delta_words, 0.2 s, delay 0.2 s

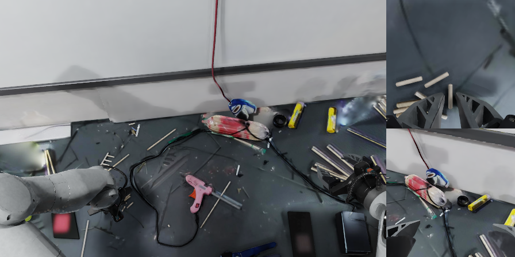R 415 918 312, -32 57 76, 91 -5 42, 79. L -239 1174 243, 0 100 0, -85 0 -52, 12. Camera 1187, 2 91 42, 100 -2 0

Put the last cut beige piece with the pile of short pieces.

L up 15 away 2 tipaway 0 open 1
